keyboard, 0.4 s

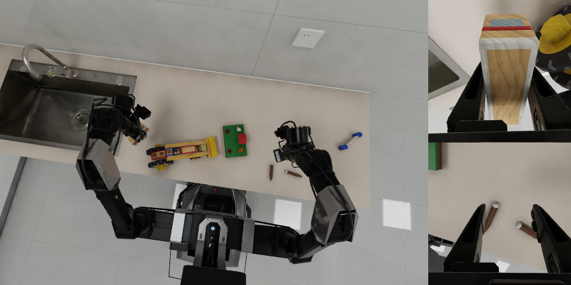R 279 795 113, -3 97 26, 96 -4 28, 46. L -333 803 188, -1 100 1, 80 1 -60, 31. Camera 950, -1 98 19, 100 1 0

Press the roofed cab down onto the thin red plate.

L> d59 r45 s47 e21 x31
